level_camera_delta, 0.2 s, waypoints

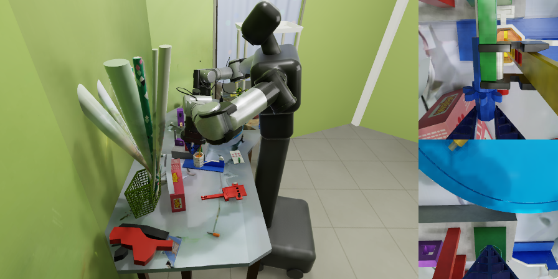R -42 754 1228, -4 97 -25, 98 0 -18, 0. L -83 751 988, -10 99 14, 98 12 -18, 19. Camera 886, 0 57 82, 100 0 0

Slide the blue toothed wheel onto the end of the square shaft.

R500500500 L500501504500500500481
